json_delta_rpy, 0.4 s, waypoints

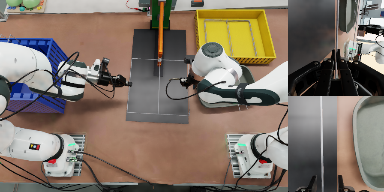R 305 -191 173, 2 -1 -100, -7 -100 1, 36. L 326 139 171, -7 -91 -42, -2 -42 91, 6. Camera -48 32 1041, 33 3 -94, 0 -100 -3

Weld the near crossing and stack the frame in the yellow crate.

{"right": {"position": {"x": 1.7, "y": 6.6, "z": -2.6}, "rotation": {"roll": 0.8, "pitch": 1.3, "yaw": 0.5}}, "left": {"position": {"x": -0.1, "y": -0.2, "z": 0.1}, "rotation": {"roll": 0.1, "pitch": 0.1, "yaw": 0.0}, "grip": 0.00}}
